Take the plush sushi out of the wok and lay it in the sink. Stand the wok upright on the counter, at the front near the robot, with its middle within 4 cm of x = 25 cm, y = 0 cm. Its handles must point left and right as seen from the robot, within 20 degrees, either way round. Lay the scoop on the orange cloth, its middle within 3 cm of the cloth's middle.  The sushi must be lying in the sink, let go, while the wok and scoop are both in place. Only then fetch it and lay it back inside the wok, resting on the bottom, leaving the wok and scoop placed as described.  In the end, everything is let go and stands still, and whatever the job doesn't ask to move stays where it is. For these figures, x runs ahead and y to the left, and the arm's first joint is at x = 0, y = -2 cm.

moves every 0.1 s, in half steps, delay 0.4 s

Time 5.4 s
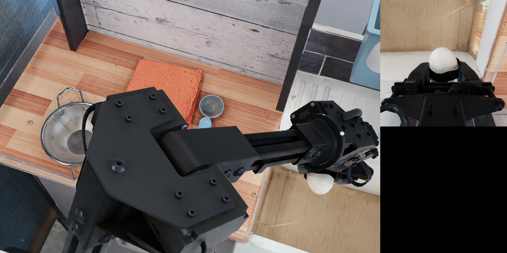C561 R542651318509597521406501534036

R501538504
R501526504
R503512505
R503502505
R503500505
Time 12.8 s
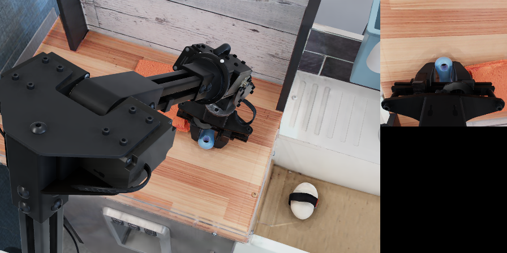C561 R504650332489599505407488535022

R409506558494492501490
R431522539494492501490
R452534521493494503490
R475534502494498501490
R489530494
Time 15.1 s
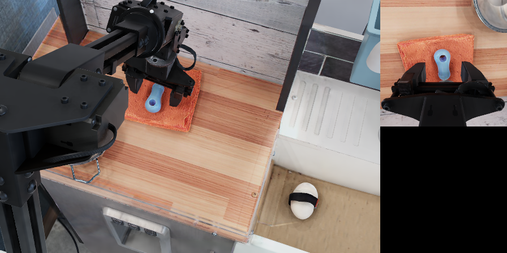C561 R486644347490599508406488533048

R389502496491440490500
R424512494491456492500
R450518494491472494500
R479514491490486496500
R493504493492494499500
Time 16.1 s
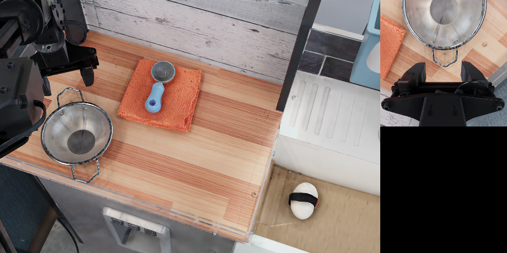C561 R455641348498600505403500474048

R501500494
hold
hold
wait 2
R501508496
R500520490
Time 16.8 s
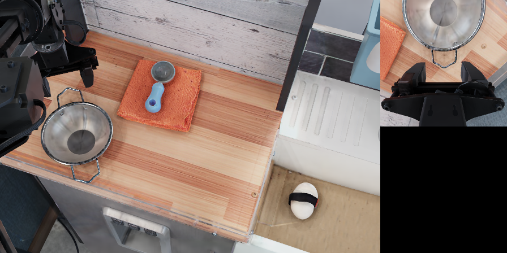C561 R455641348499600503404499474048

R499526492
R499528494
R498524502
R499518508508500501500
R498512510508500501500
R499506508508502501500
R499504508508502501500
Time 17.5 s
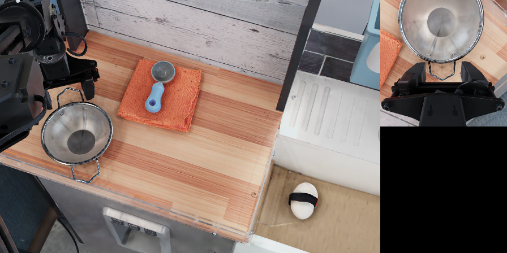C561 R455645344499600497404499473048

R498504510508500501500
R498504510508500501500
R498502510508502501500
R499502506
hold
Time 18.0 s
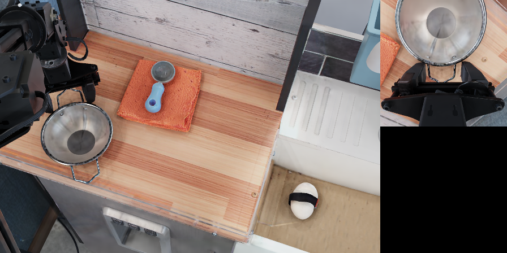C561 R455647344499600497404499473048

hold
hold
hold
R500500500500500500460
R500500500500500500460
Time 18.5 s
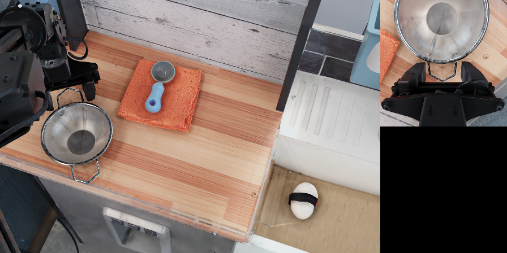C561 R455647345499600501404499473048

R500500500500500500464
R500500500500500500464
R500500500500500500464
R507476497500494500490
R513454494500488500490
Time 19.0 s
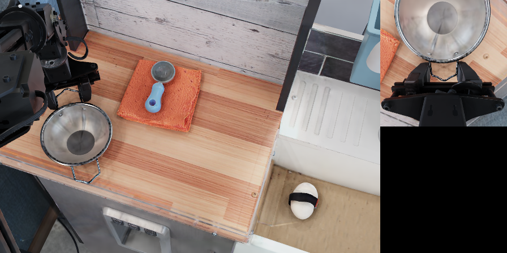C561 R455647346499600501404499473036

R525458474498462500490
R531466457496438499490
R544482440494430497490
R548488439494426499490
R547496447496436499490
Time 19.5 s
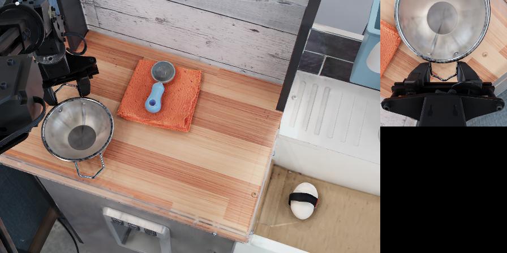C561 R455644346499600504407500462036

R544502454498446500490
R531516469500464500490
R523526483504480501490
R513522492502490500490
R507516495
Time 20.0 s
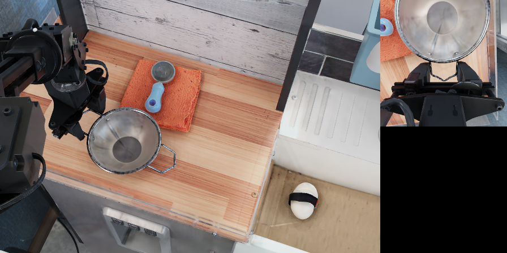C561 R464642330500600498458498409036

R504508501
R504502501
R504500501
R504498501
R506498503
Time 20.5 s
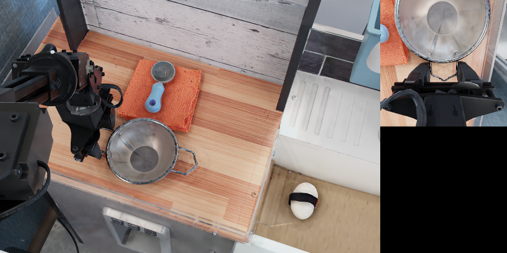C561 R467647329500600500467500406036

R506498503
hold
hold
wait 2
R500500500500500500514
R500498500500500500513
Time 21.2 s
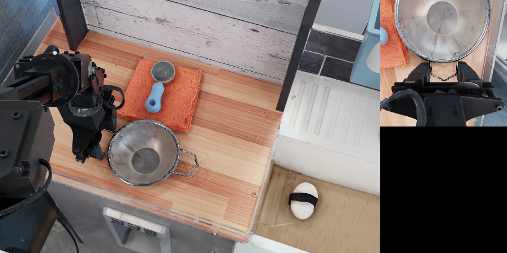C561 R467647328500600500466500406036

R500500500500500500511
hold
hold
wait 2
R506474499500504500500
R515448496500510500500
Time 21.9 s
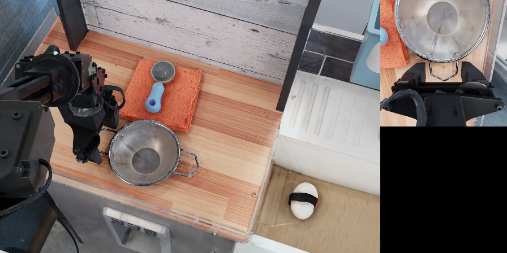C561 R467647328500600500466500406048

R555452485504536499500
R592466472504562499500
R624486463504578501500
R637500458506584503500
R643504458507588505500
R644502461509588506500
R646504463511588506500
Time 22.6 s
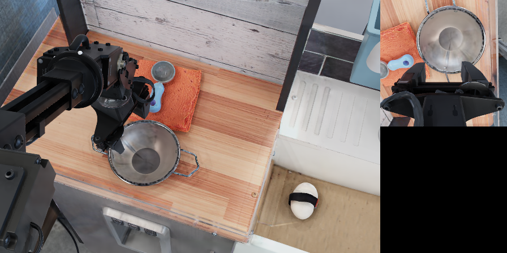C561 R480639328502600508442508419048

R644504463513588506500
R642510460513586508500
R640514462513582508500
R604556470509560510500
R568594481505540509500
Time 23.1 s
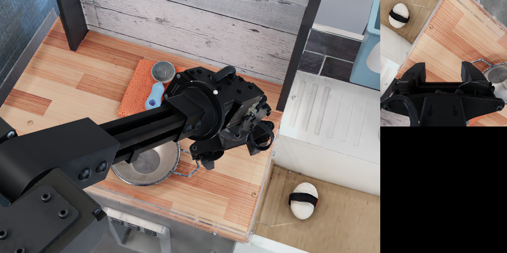C561 R517639318504599514401506487048

R525620498499520506500
R498628510497508504500
R488600510
R489576506497498506500
R494538509
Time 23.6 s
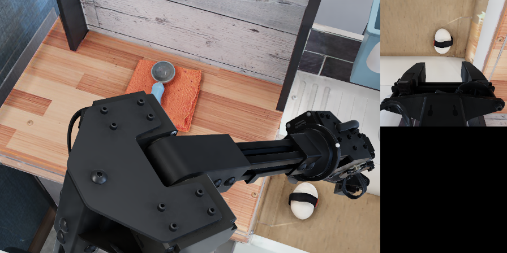C561 R541653314509598520406501533048

R497514508
R497504508
R499500508
R497502508
R497502508
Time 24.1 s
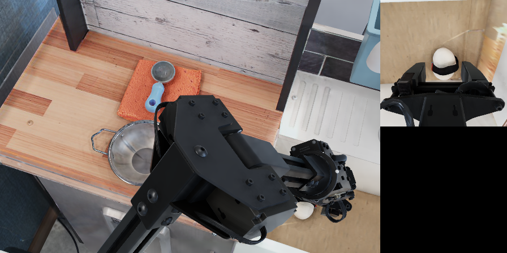C561 R540668314506598519407499536048

R497500506
hold
hold
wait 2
R502512502
R501526504
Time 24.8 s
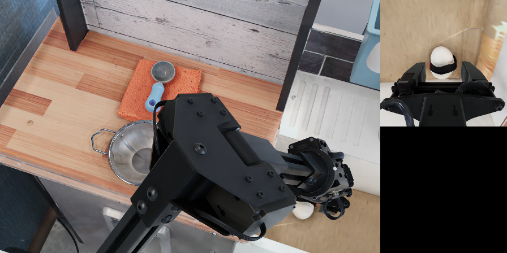C561 R540668315506598519406499535048

R501532506
R497536504
R499528504
R498522502
R498514502
R500506500
hold
